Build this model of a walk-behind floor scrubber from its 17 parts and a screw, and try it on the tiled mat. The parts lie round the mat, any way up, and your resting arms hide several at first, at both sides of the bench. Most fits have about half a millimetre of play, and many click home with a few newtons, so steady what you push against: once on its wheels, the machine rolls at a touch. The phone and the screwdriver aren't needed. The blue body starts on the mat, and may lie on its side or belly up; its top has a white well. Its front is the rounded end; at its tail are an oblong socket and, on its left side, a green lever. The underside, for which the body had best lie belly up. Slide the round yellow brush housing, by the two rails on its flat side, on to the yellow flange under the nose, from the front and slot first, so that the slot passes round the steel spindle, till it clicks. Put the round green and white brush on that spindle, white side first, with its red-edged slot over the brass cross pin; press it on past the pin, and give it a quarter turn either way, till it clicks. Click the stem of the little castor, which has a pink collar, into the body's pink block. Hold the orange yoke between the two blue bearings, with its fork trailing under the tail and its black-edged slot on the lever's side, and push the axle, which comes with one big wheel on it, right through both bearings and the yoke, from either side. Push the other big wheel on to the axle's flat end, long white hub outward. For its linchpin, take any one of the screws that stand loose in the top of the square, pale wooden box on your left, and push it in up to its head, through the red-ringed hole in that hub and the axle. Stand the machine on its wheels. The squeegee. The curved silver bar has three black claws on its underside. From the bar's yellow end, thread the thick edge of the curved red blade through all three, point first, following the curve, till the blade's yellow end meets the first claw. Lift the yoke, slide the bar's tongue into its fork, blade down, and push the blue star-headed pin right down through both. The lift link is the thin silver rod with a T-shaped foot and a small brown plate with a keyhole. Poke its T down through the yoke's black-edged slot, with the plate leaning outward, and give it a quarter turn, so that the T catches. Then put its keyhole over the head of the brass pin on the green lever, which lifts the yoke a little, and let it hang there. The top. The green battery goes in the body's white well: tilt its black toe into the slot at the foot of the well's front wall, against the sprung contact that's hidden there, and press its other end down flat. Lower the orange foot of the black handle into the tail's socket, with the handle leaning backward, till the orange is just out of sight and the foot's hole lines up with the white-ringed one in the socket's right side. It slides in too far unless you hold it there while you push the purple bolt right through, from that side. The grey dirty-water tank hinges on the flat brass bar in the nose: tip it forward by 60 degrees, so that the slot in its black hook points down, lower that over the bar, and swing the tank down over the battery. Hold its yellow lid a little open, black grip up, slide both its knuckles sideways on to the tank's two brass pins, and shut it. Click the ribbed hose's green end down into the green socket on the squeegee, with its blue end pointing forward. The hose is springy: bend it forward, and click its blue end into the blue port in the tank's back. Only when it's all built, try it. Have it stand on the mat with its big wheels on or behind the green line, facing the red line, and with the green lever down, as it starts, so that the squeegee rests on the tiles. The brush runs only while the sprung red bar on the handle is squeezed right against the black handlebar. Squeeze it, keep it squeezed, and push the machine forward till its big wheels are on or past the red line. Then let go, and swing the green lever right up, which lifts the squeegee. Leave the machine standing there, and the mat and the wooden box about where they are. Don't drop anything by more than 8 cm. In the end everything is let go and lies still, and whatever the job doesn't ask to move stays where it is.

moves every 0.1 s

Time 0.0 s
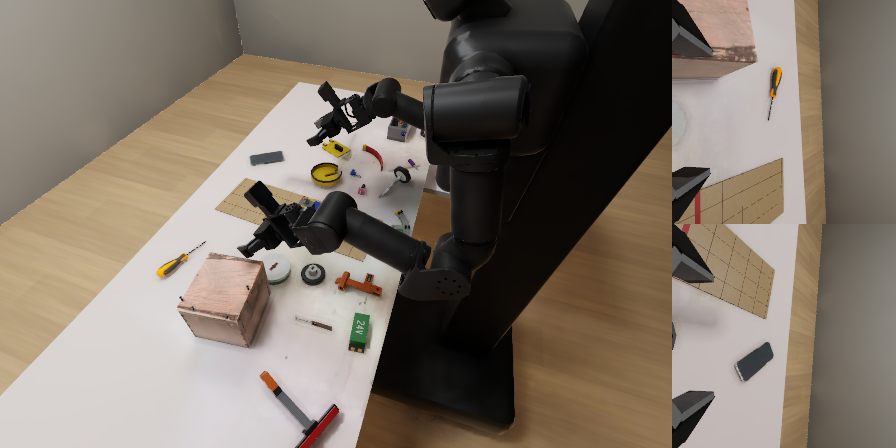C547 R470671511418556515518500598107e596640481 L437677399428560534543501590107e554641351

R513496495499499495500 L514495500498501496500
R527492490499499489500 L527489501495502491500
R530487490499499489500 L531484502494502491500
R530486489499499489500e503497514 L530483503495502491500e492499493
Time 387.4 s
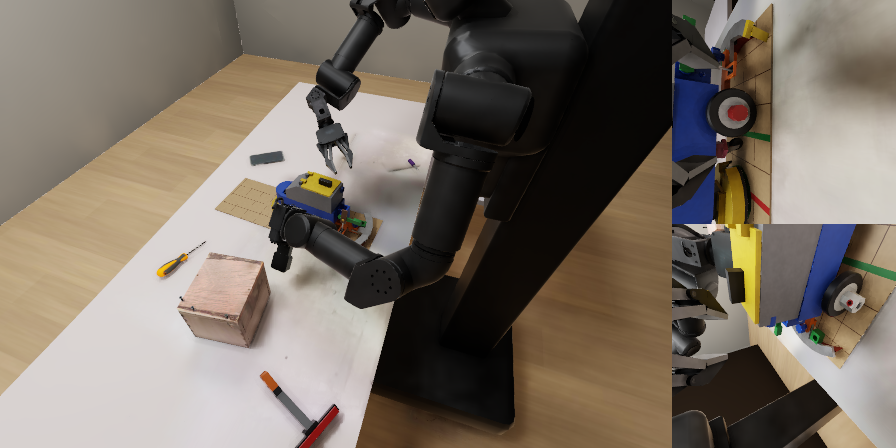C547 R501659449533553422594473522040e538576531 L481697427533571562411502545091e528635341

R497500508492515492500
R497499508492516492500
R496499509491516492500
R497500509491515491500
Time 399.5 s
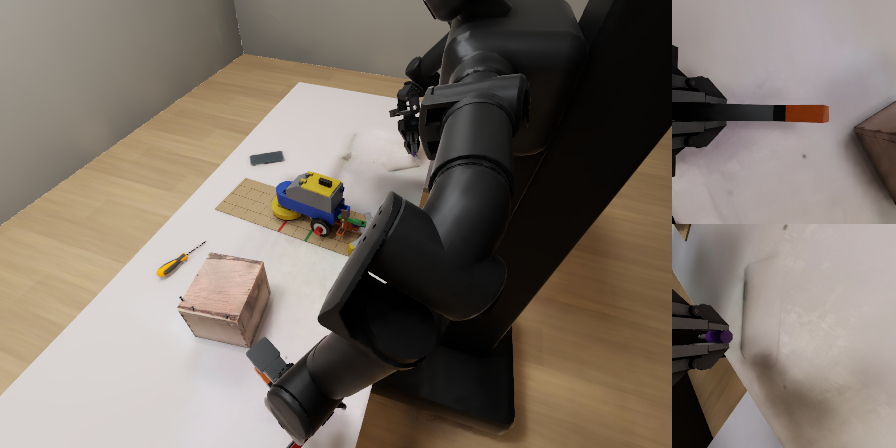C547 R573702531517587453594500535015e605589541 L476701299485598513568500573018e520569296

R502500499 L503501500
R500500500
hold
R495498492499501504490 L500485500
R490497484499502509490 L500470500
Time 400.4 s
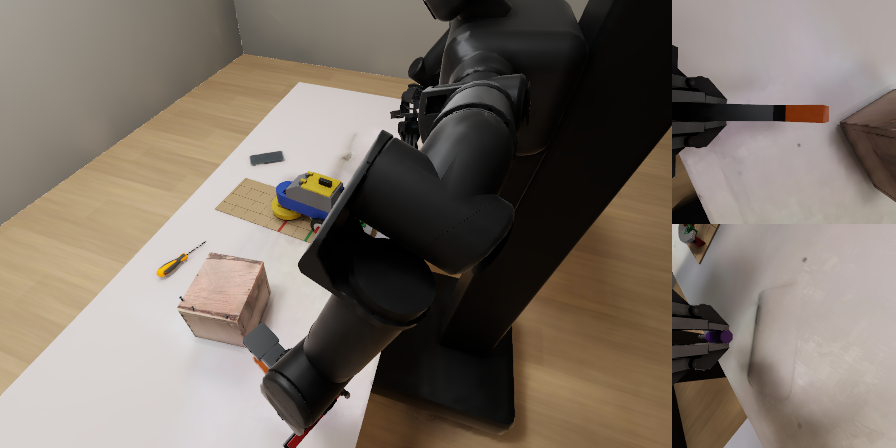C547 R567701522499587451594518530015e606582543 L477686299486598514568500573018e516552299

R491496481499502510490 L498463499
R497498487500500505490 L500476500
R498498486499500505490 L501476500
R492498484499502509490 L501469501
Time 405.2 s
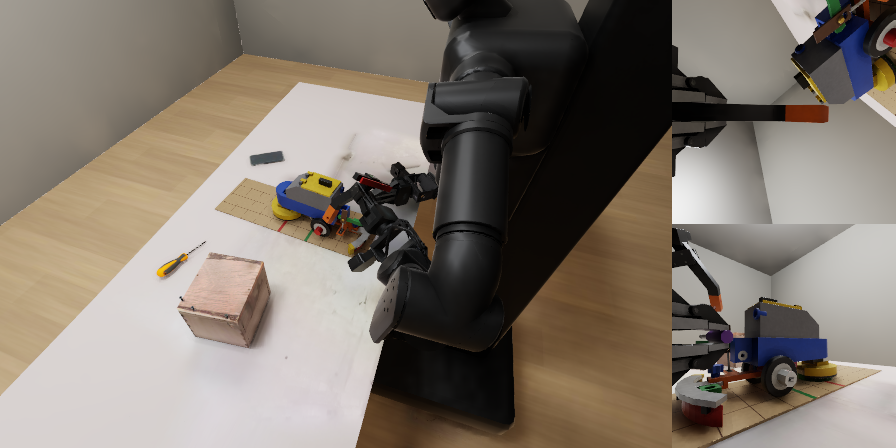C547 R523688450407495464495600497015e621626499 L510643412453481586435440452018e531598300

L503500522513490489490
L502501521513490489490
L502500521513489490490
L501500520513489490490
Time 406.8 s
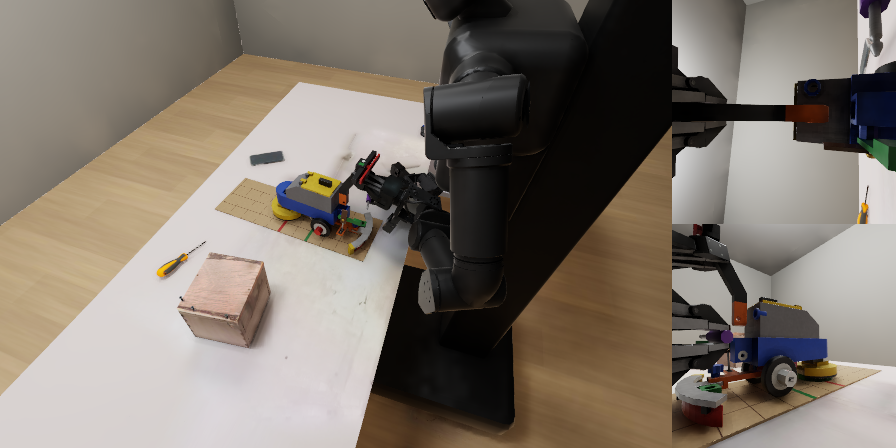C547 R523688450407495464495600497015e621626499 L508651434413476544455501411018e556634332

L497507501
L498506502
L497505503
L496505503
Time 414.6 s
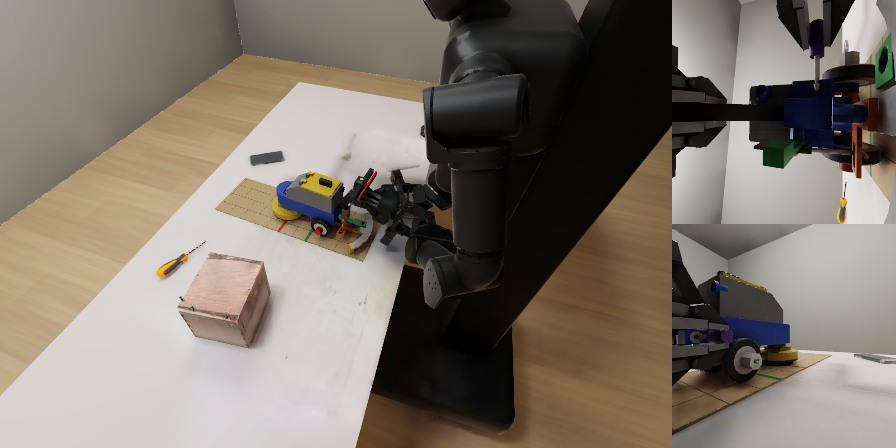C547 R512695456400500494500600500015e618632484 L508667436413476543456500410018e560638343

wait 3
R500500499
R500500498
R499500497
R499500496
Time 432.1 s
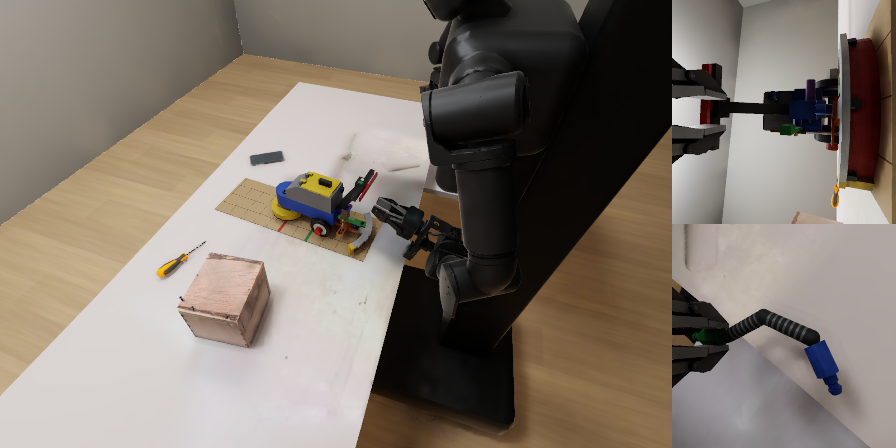C547 R602702565507597477595500530019e604574544 L524672424413477544455500411029e565635338

R468499469500490518490 L486496467
R464497472501489518490 L486495467
R470496471501488516490 L486495467
R475497470500487515490 L486495468
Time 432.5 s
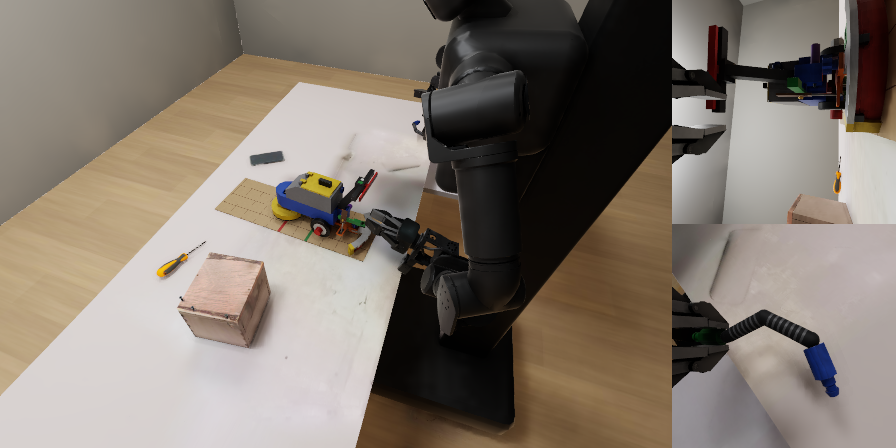C547 R591701553488597478585521547019e623575536 L519670410413477544455500411029e561630327

R478497469500487514490 L486494469497501503500
R479498469501488514490e521503485 L485494470494503506500e492485477
R479498469501488514490e519505485 L488495478491505510540e492486479
R478497469500488514490 L491496485488506512540
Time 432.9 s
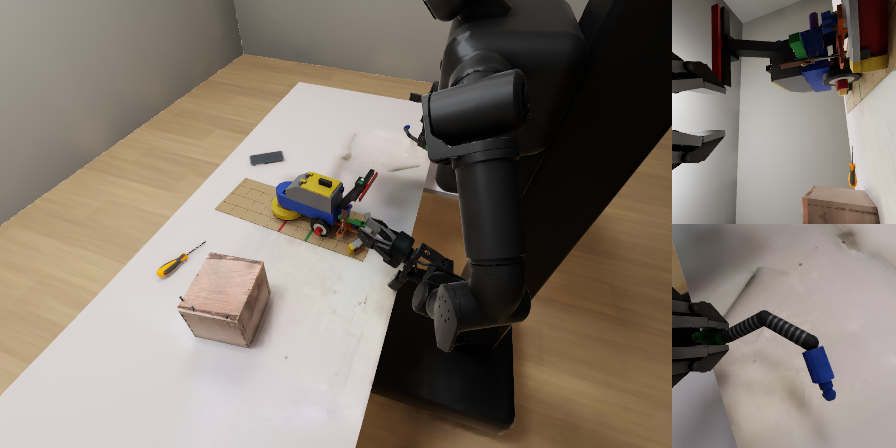C547 R582701540473593476569536563019e631576531 L514668400419473551451486414051e557625318

R478497469500487514490 L492496490487507513540
R481498469501487513490 L492495490487507513540
R482498468501487513490 L492495490487507513528
R481498468500487513490 L492496490487508513515
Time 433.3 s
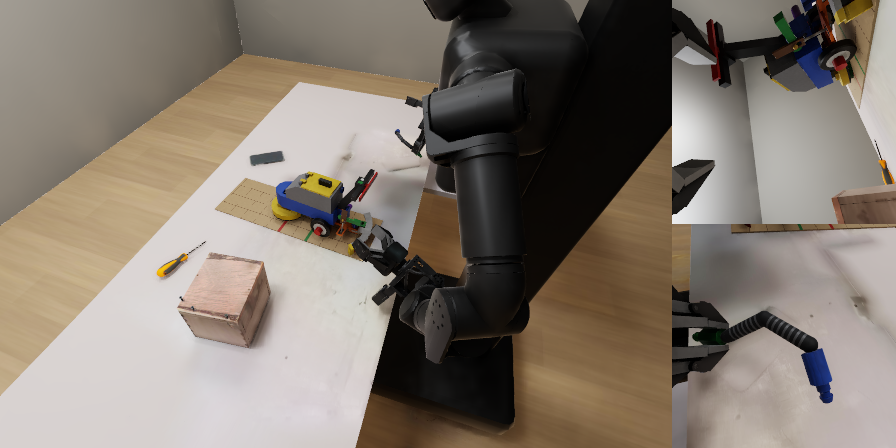C547 R573700528460587471546547575019e634577528 L511666396431469565447461425098e551619311

R481498468500487513490 L492496491487507512500
R480498469500487514490e506512491 L492496491487507513500
R481498468500487513490e506514491 L493496491487508513500
R479498470501488513490 L492496490487507513500
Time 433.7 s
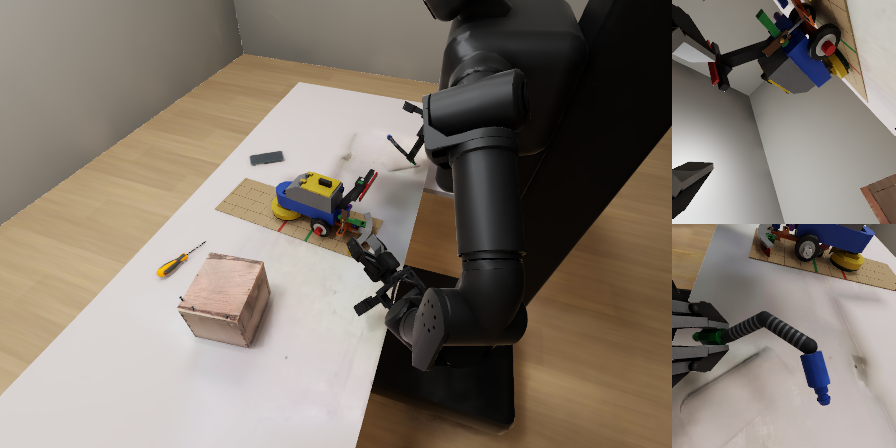C547 R565699515450578463521552583019e635582525 L508665392444471578449438441100e545612305

R479498469500487514490 L493496491488508513500
R480498469500487514490 L493497492488509512500
R481499471501487513490 L491497493488509513500
R481499471501487513490 L491496494489510513500
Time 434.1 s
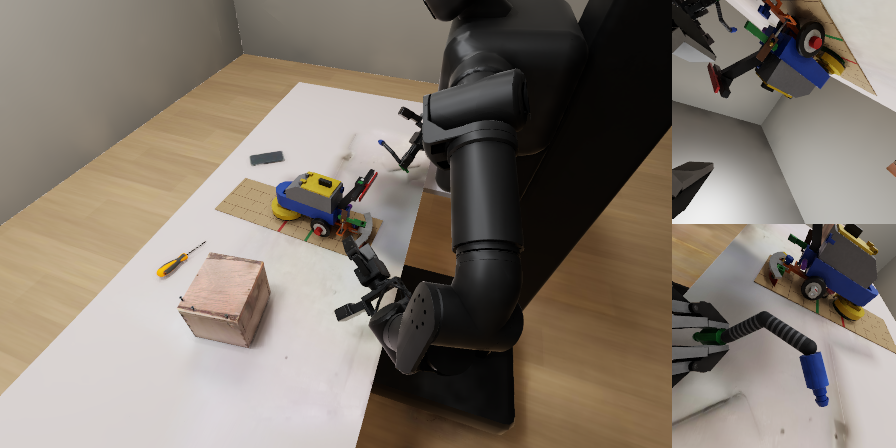C547 R557698502444568453492552585019e635588524 L506664389460478589455420460100e539604301

R480499471501488513490 L491496495490511513500
R480499471500488513490 L491497494490511513500
R480498471500487514490 L490497494490511513500
R480499472501487514490e496526487 L491497494489511513500
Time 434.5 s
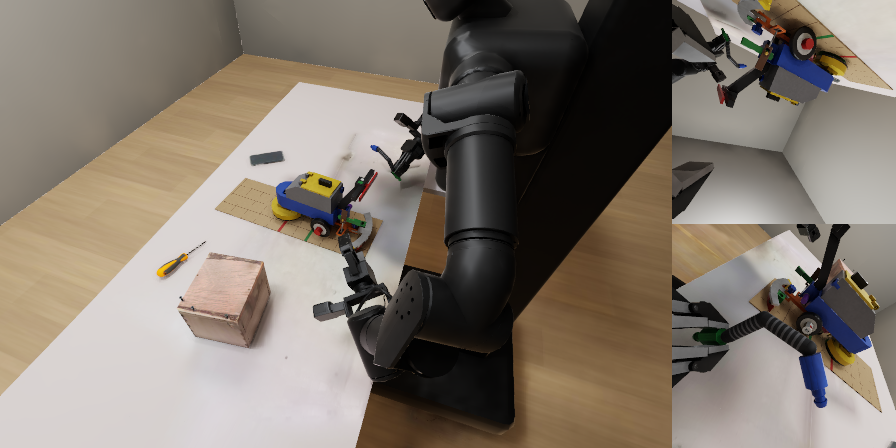C547 R549697490441557442465547581019e633597521 L504664386479486597465408480100e533597299

R480499471501488513490e495526486 L490497494489510513500
R479498472501488513490 L491497494490510513500
R479498472501487514490 L491497494490511513500
R479499472501487514490 L491496494490511513500
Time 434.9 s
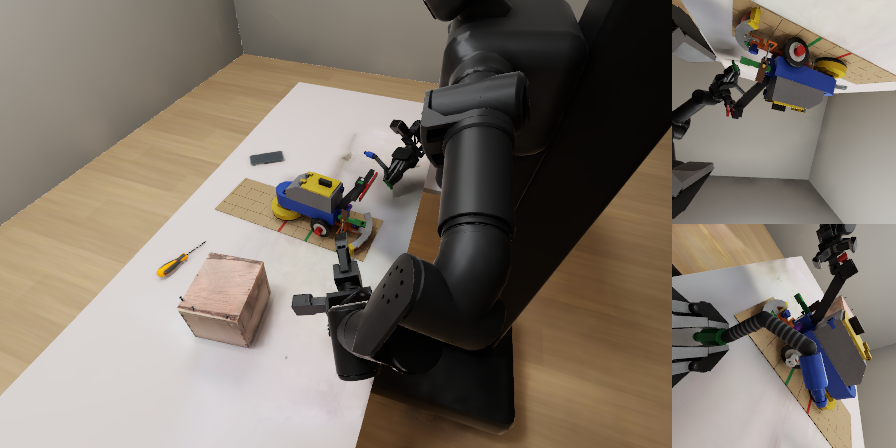C547 R541696477443546432442536573019e629607516 L501663384496499600481402499100e527590297

R480500472501488513490 L490496495490511513500
R479499472501488513490 L490497496491512513500
R479499472501487513490 L489496497492513513500
R479499472501487514490 L488496499493513512500
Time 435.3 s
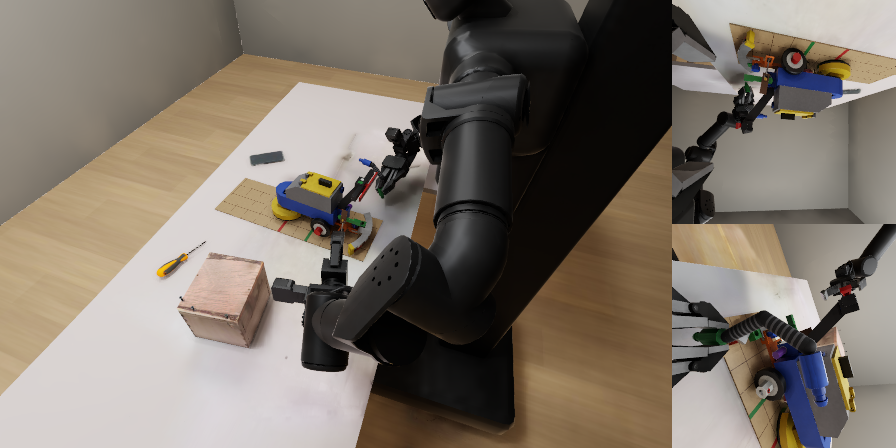C547 R533695465449536422423521560019e622618511 L499663382514513598500401514100e523585297

R479499472501488514490 L488496500494514512500
R479499472501488513490 L487496500494514513500
R479499472501487513490 L486496500494513513500
R479499473501487513490 L487496500495514512500
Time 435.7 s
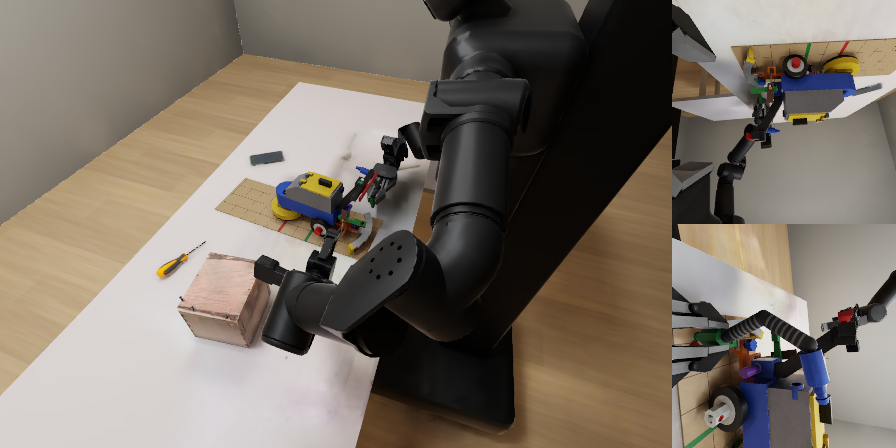C547 R525695452459528413410503544019e612627506 L495662381531527591520404521100e521585298

R482501473501492508490 L488496500495514512500
R485503474501497503490 L486495501495513512500
R489505474 L488495501495514512500
R489505475 L488495502495514512500
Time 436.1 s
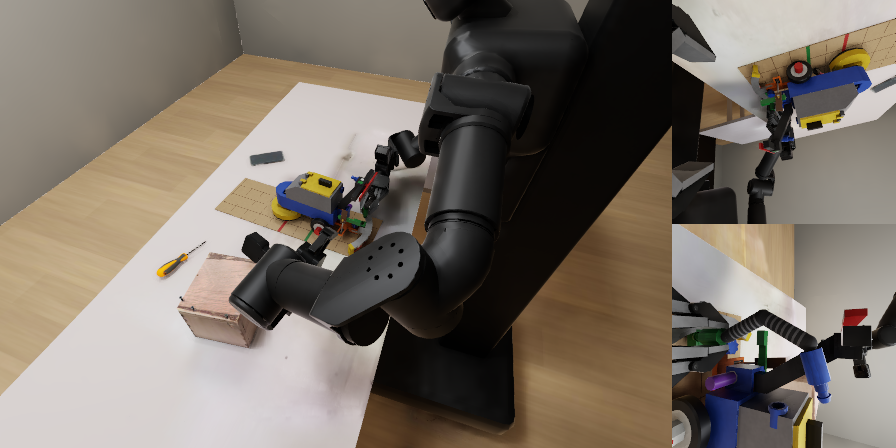C547 R519696441462527412408498539019e606632501 L492662380544541580540411523100e518588300

R494503485 L487495502495514512500
R499501496 L488495502495515512500
R501502501 L489495505496515512500
R501502501 L490496507498516511500
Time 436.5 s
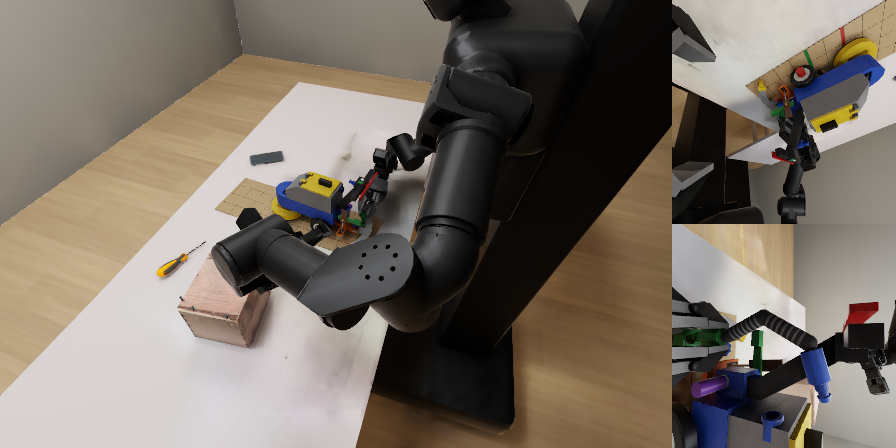C547 R518696438462527411408498539019e605633499 L487661380552554566559421518100e514591303

R501501501 L490496509499517510500e489515513
R501501501 L490497510499517509500
R500501501 L490497511499517509500
R501502502 L490498510499517510500
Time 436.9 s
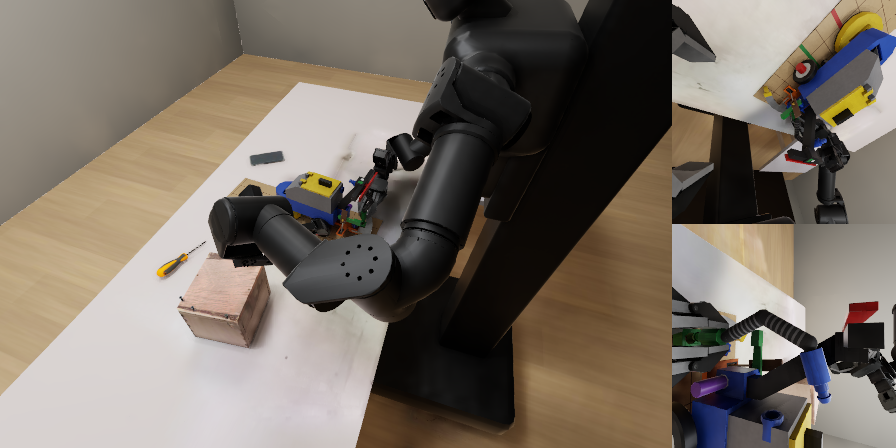C547 R518696438462527411408498539019e605633499 L484661383559563550572431503100e509596309

R501502502 L491497511499517510500
R501502502 L491497510499517509500
L491497510499517509500
L490498510499517509500
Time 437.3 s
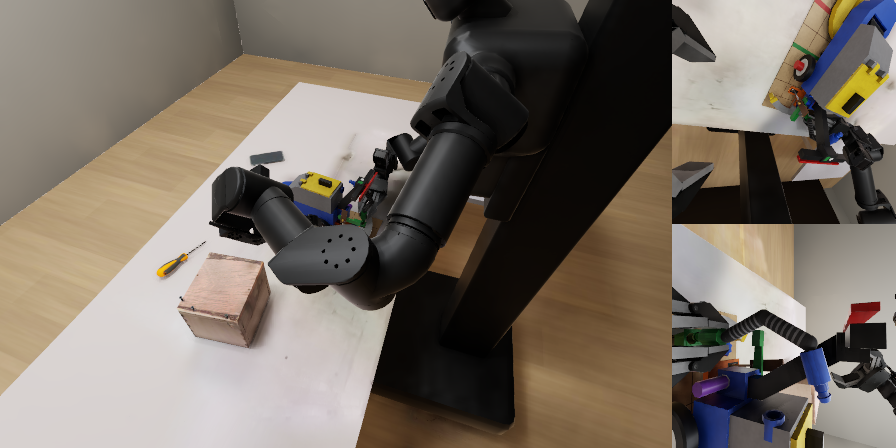C547 R518696438462527412408498539019e605633499 L480661386561572533579441486100e504598314

L491498510499518509500
L490499509499517510500
L491499510499517509500
L493498512500518508500e484493513
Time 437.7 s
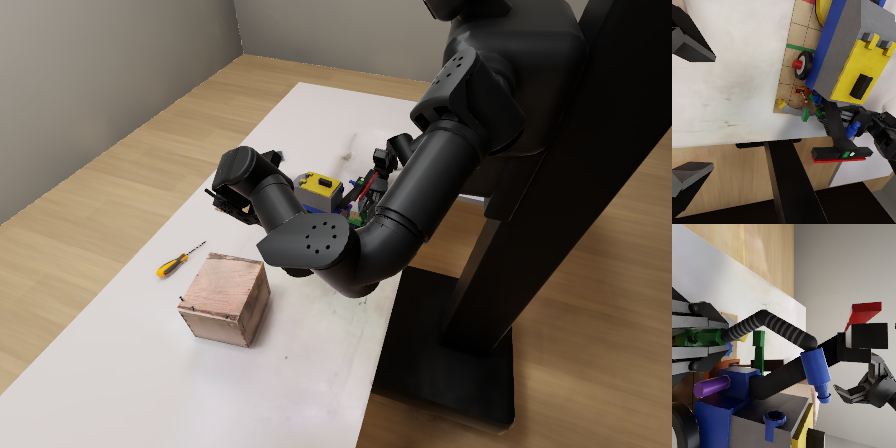C547 R518696439462527412408498539019e605633499 L477661390557581517580451466100e498598320

L494499515501518507500e483491514
L493499516502518507500
L495500518502519507500
L496501518502518507500
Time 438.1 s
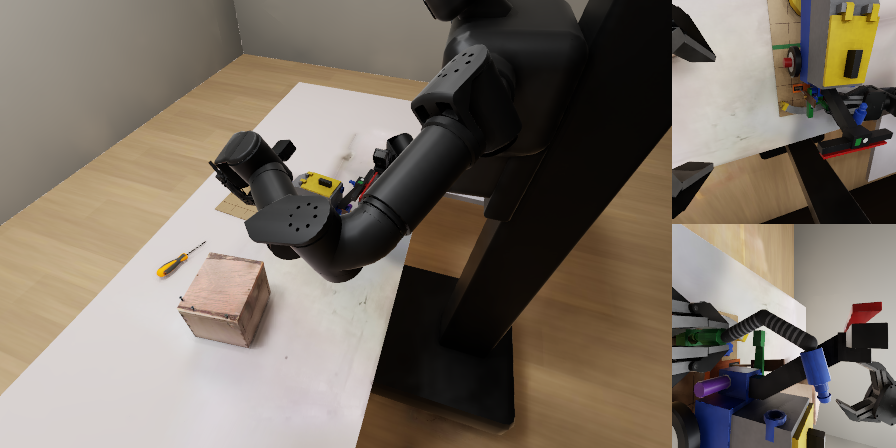C547 R518696439462527412408498539019e605633499 L474661397551586504572460444100e493597326

L496500518502518506500
L495500517502518506500e485490516
L495500518503518507500e485487516
L494500517502518507500
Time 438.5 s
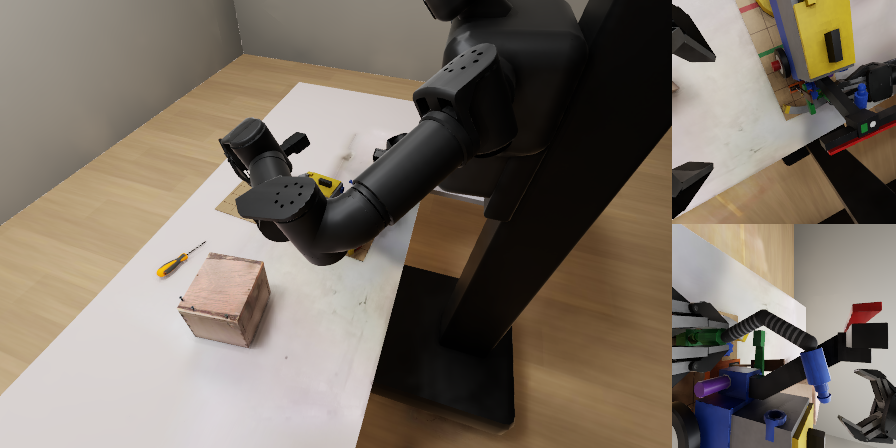C547 R518696439462527412408498539019e605633499 L473661404543590495558468425100e488595333

L495500518502518506500
L496500518502519506500
L496500517502518506500e488489517
L497500516502515505500e489487515
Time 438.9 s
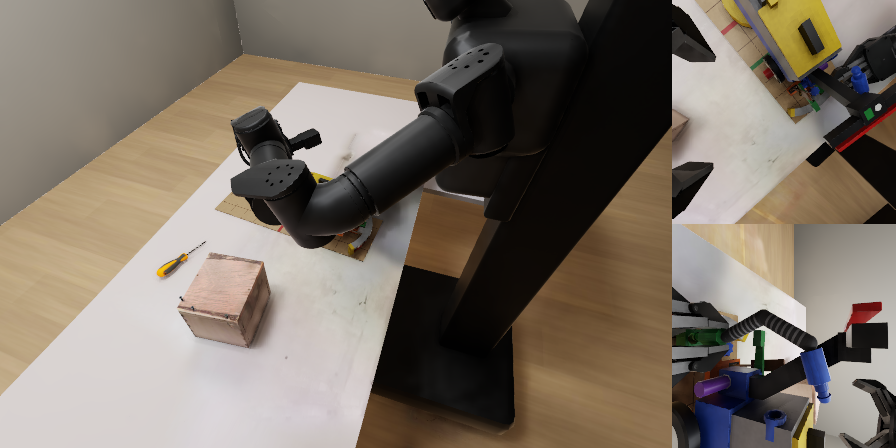C547 R518696439462527412408498539019e605633499 L472662412533594488538475411100e484593340

L496499511502511504500
L498500509502508503500
L499500508502506503500
L500500508502506502500e494490507
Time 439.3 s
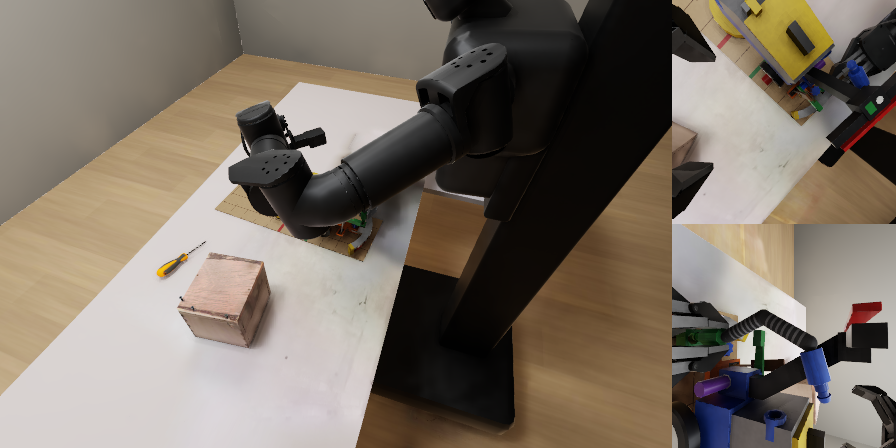C547 R518696439462527412408498539019e605633499 L472662415528595487528479407100e482592343

L500500508502506502500e493487507
L499499507501506503500
L500499507501506502500
L500499505501504501500
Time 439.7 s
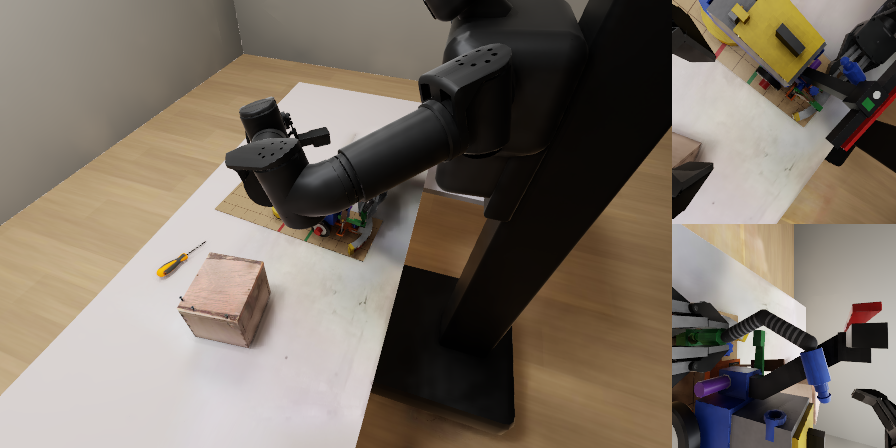C547 R518696439462527412408498539019e605633499 L472662418524596486521481404100e480589346

L499500502
Le498495501
Le498494501
L499498500
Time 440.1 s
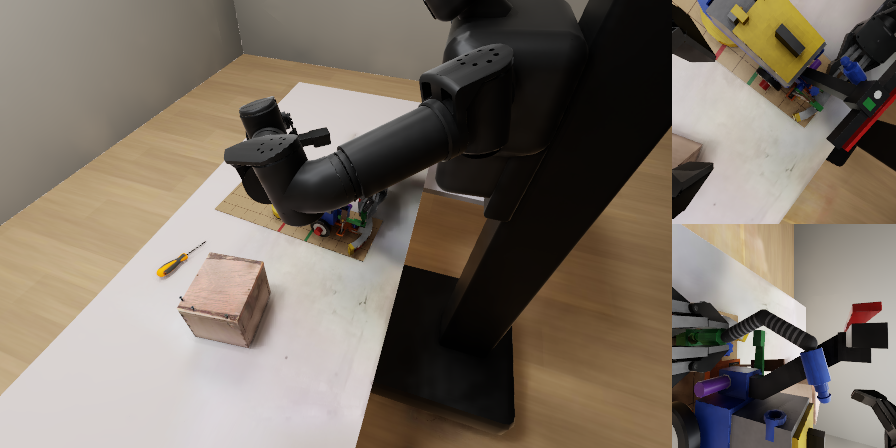C547 R518696439462527412408498539019e605633499 L472662418524596486521481404100e480588346

hold
hold
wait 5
L501501509502506502500
L503501518504513504500
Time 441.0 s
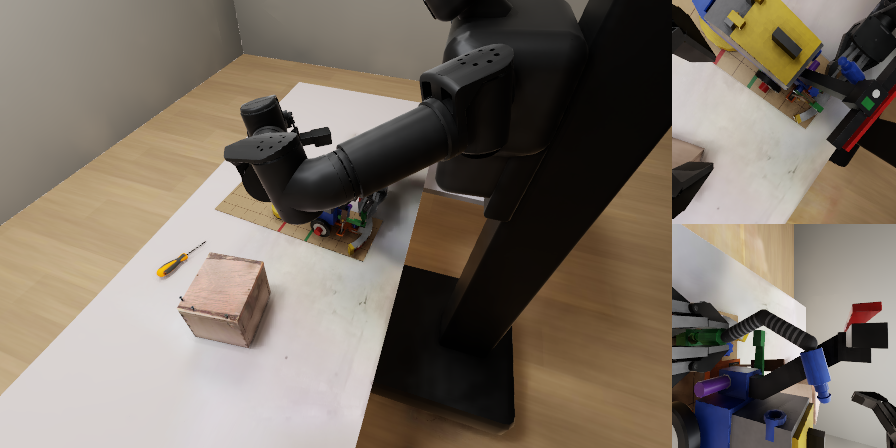C547 R518696439462527412408498539019e605633499 L472662421521597487515484402100e479587348

L505501523505516504500
L504501523505516504500
L504504523504516504500
L505506525504516504500
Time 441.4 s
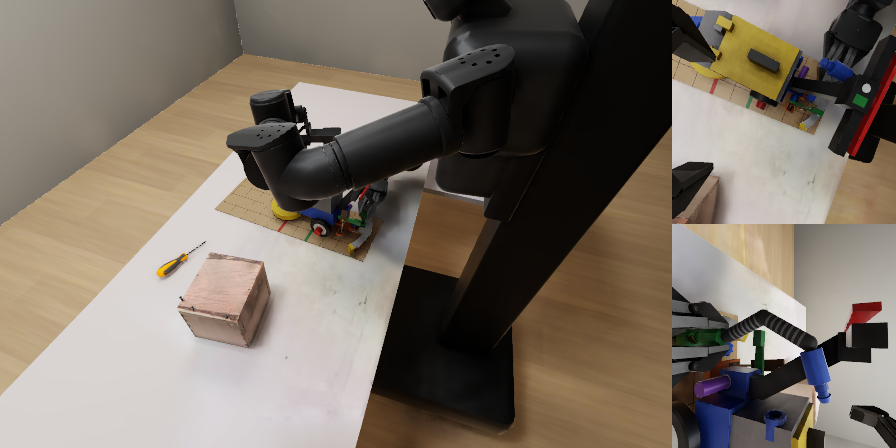C547 R518696439462527412408498539019e605633499 L474663431513599490492491401100e478588355

L505508526505515505500
L505509526505515505500
L507510526504516504500
L507510526504516504500
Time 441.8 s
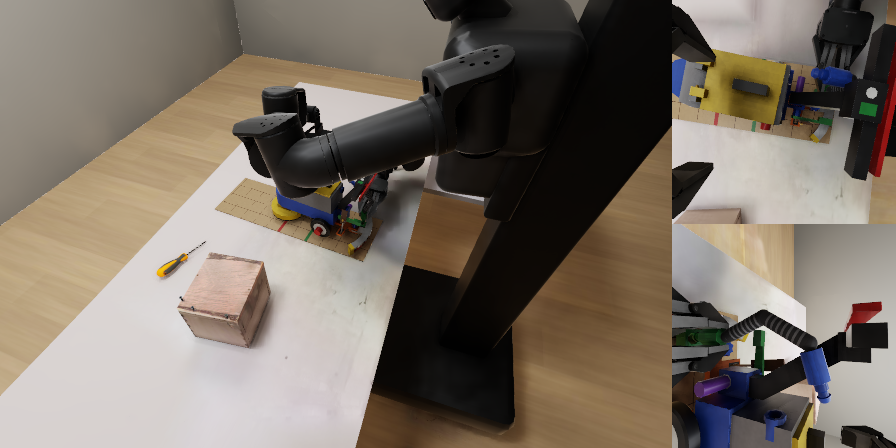C547 R518696439462527412408498539019e605633499 L477667442505600496470497405100e477589364

L506510526505516504500
L506509525504515504500
L503505515502508503500
L500511505
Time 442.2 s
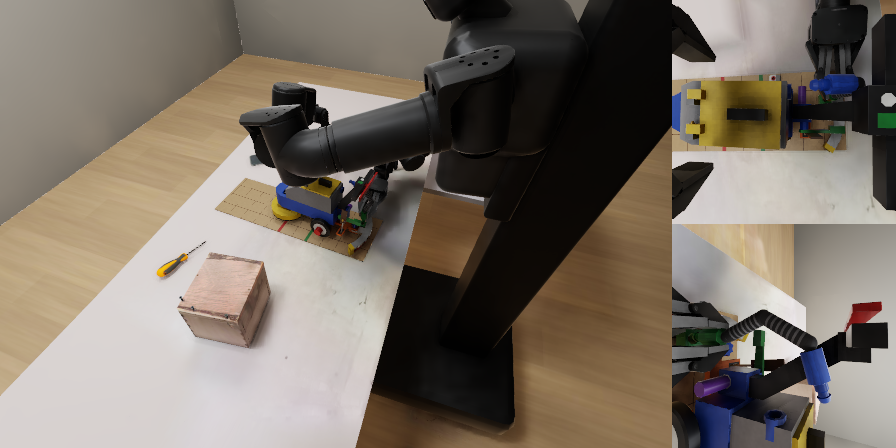C547 R518696439462527412408498539019e605633499 L479670450500600501455500411100e478590372

L498517500
L501518499
L501510499
L501509499
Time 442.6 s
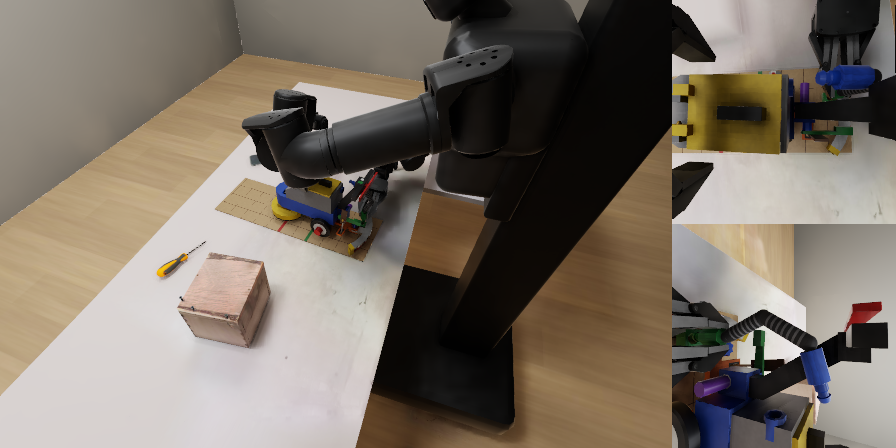C547 R518696439462527412408498539019e605633499 L478675450500600501455500411100e478592373

L501510500
L502510499
L501507500
L500507500
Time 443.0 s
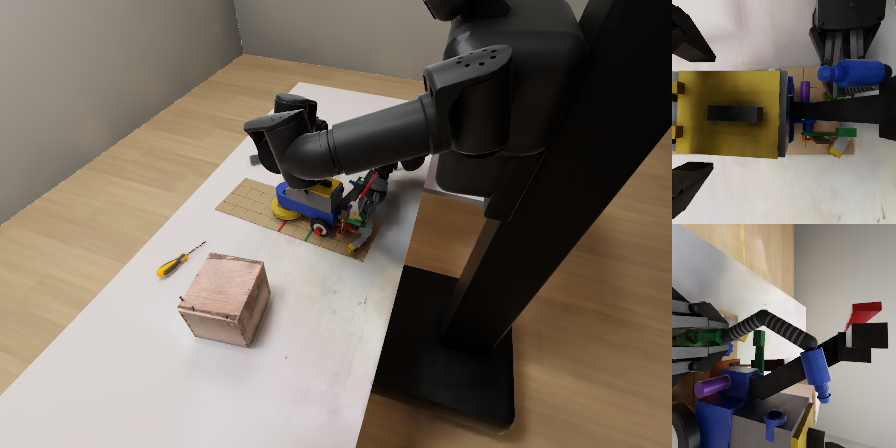C547 R518696439462527412408498539019e605633499 L479678450500600501455500411100e479593374

L500508500
L501509499
L501507499
L501504500
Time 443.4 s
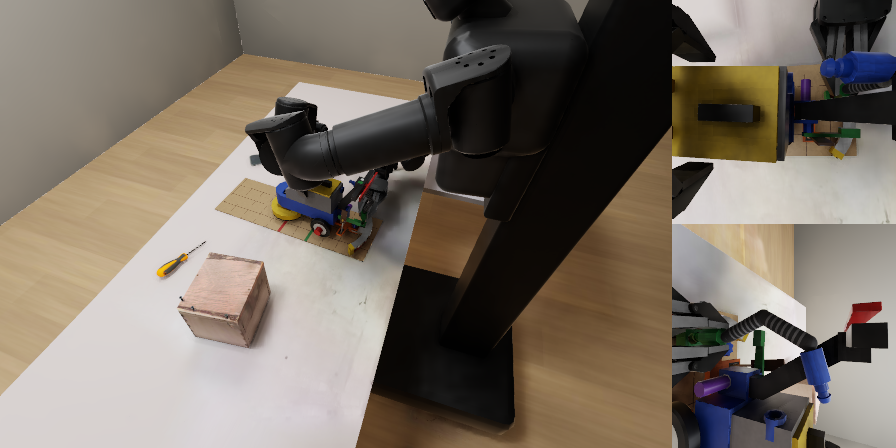C547 R518696439462527412408498539019e605633499 L478681450500600500455500411100e479594374

hold
L501501500500501500460
L501501500500501500460
L500501500500500500460
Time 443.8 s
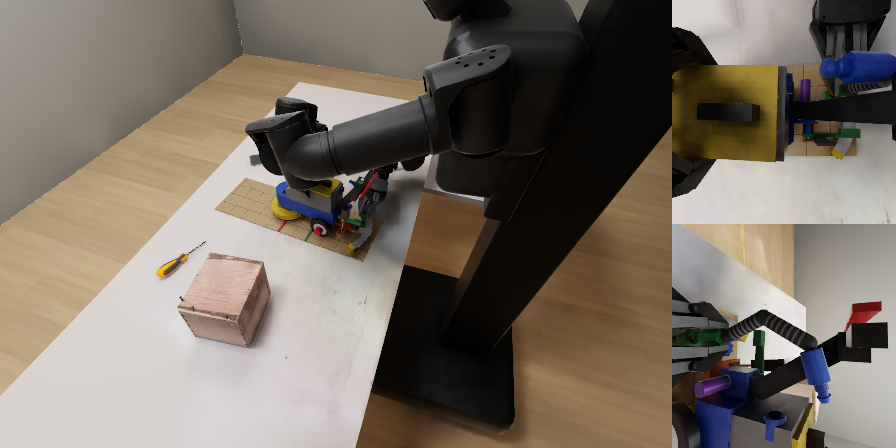C547 R518696439462527412408498539019e605633499 L479681450500600501455500411080e479594374

L500501500500500500460
L500501500500500500460
L500501500500500500460
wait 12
R499500500
hold
R499502499
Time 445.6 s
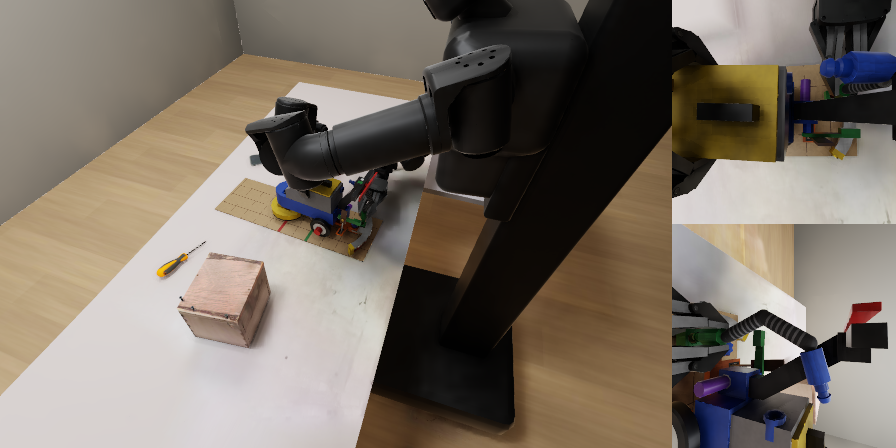C547 R518696439462527412408498539019e605633499 L478681450500600501455500411080e479594374

R499503499
R499503498
R500503498
R500503498
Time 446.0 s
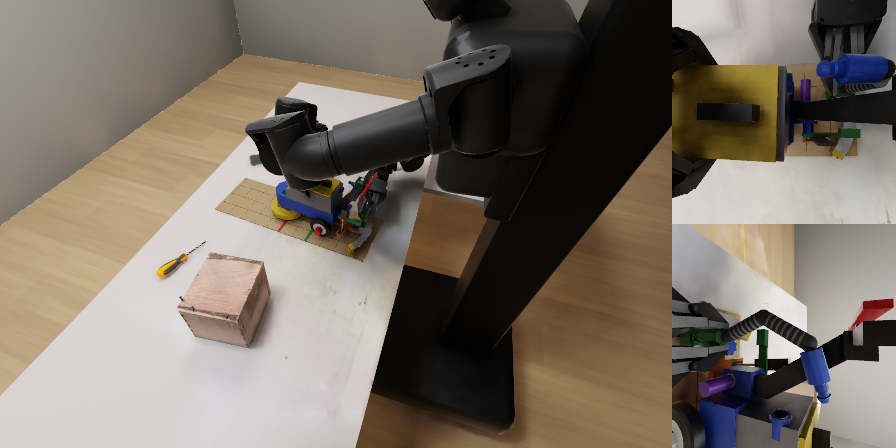C547 R518698439462527412408498539019e604633499 L478681450500600501455500411080e479594374

R500503498
R500503498
R500504498
R501505499
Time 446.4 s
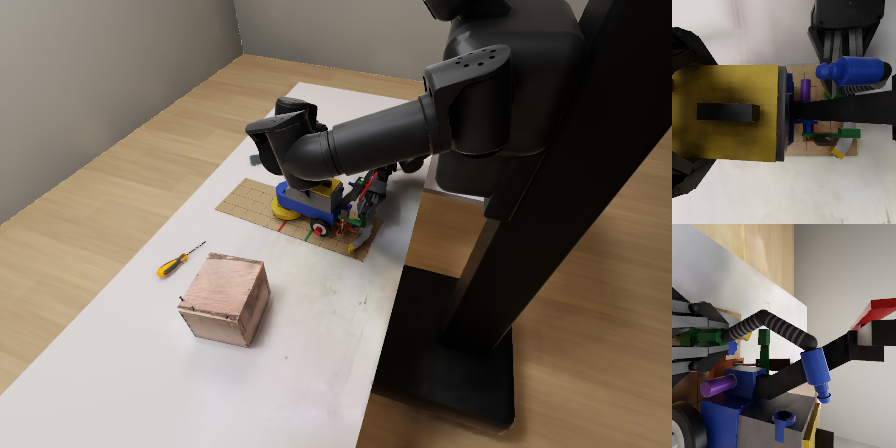C547 R518699439462527412408498539019e603634498 L478681450500600501455500411080e479594374

R501505499
R501504498
R501503499
R501502499
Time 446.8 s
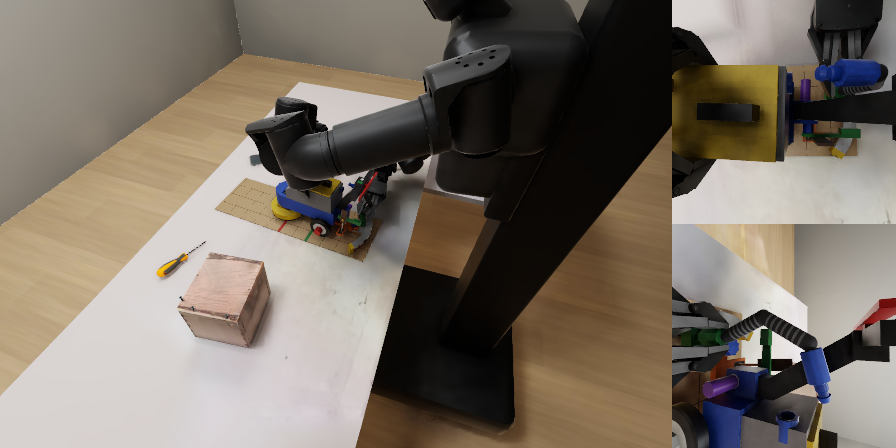C547 R518699439462527412408498539019e602634498 L478681450500600501455500411080e479594374

R501502499
R501501499
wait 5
R501504499
R500507499
R500508500
R500506500
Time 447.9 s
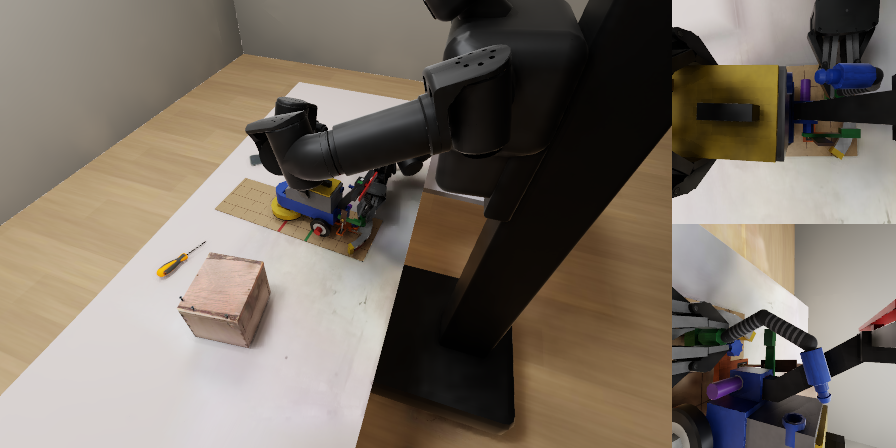C547 R518701439462527411408498539019e601635497 L478681450500600501455500411080e479594374

R500506500
R500505500
R500504500
R500504500
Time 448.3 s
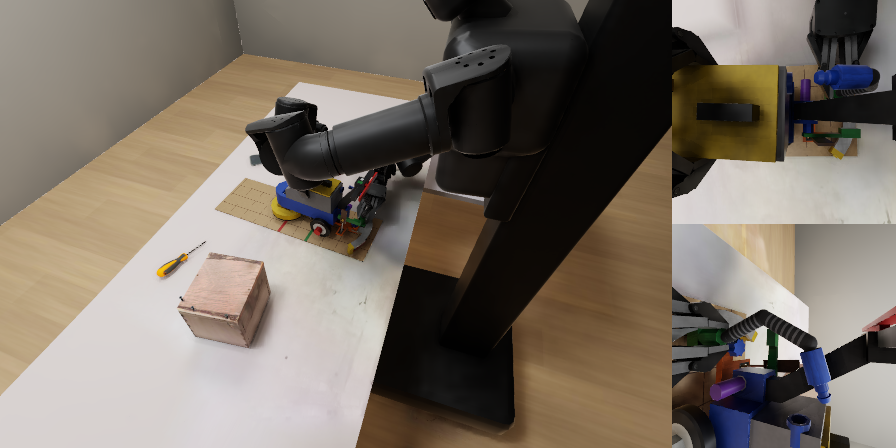C547 R518702439462526411408497539019e600635496 L478681450500600501455500411080e479594374

R500504500
R501504500
R501504500
R501504500
R501504500
R501504500
R501504500
R501504500
R501504500
R501504500
R501504500
R501504500
R501503500
R501502500
R501501500
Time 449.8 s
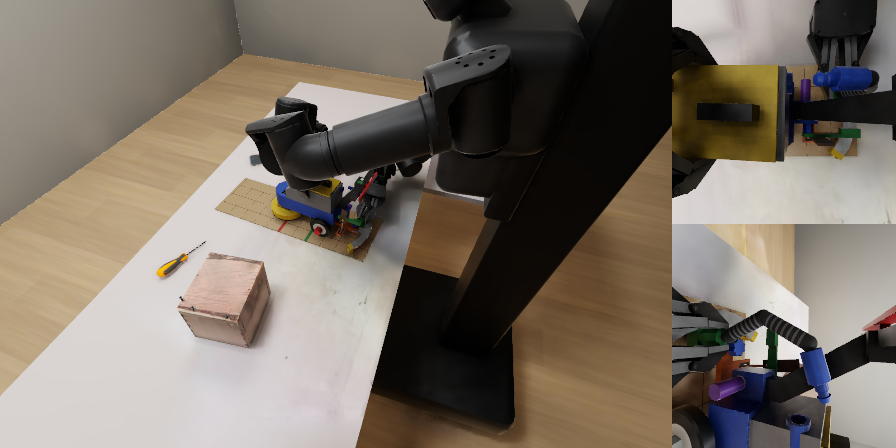C547 R517702439462527411408498539019e600635496 L478681450500600501455500411080e479594374

R501500500
R501500501500500500514
R500500501500500500510
R500501501500500500508
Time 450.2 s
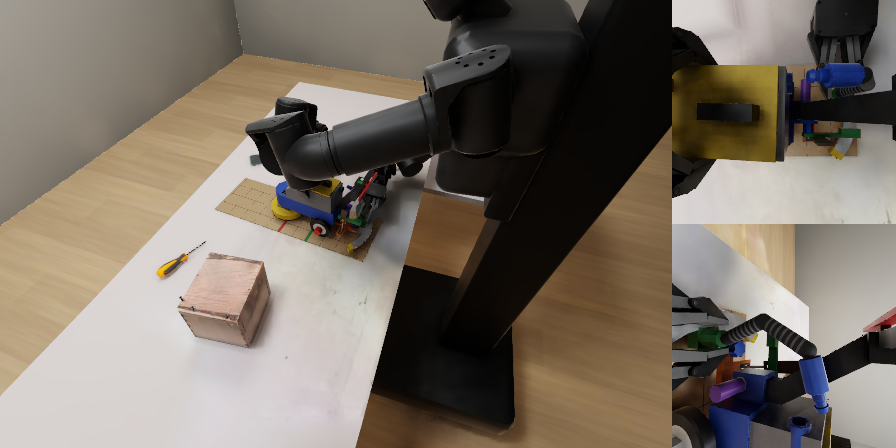C547 R518702439462527411408498539027e600635496 L478681450500600501455500411080e479594374

hold
hold
R498499500
R501497507
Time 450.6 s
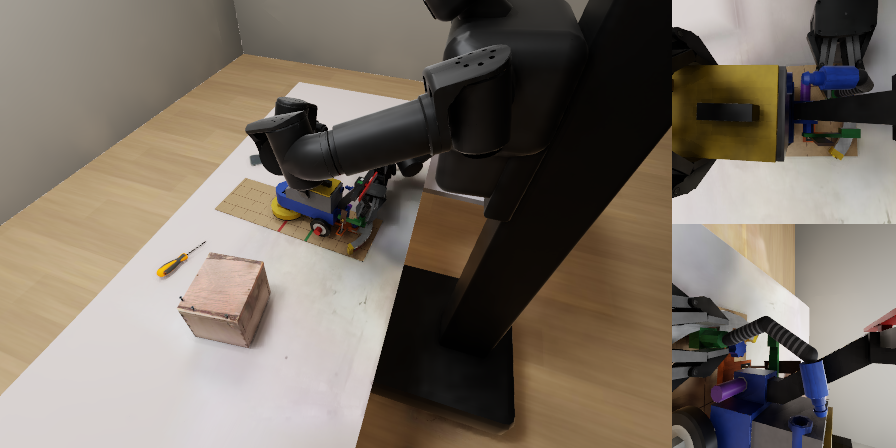C547 R518702439462527411408498539028e600635497 L478681450500600501455500411080e479594374

R504495513
R507494519
R508494519
R508494519
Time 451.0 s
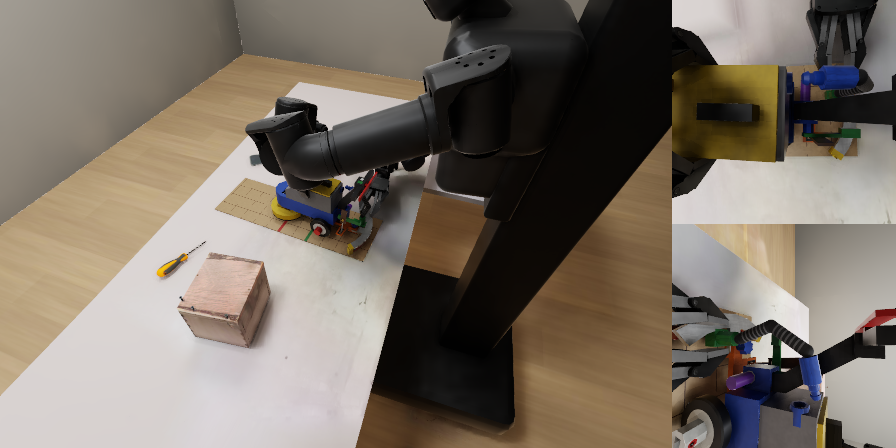C547 R521700446462527411408498539028e603633500 L478681450500600501455500411080e479594374

R507494519
R502490512496502493513
R498487504491503487513
R497485499490502486509
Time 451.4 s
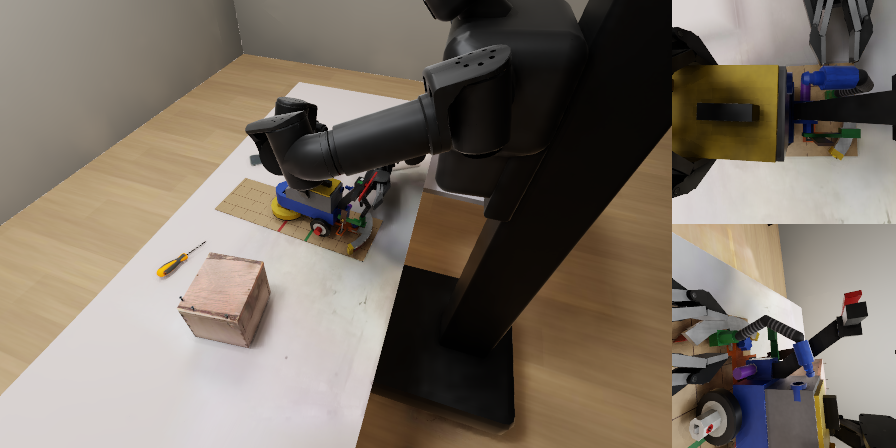C547 R522696450463524410410514541039e606631504 L478681450500600501455500411080e479594374

R497486499490502485500
R496484500490502484500
R497485500490502484500
R496485500490502485500
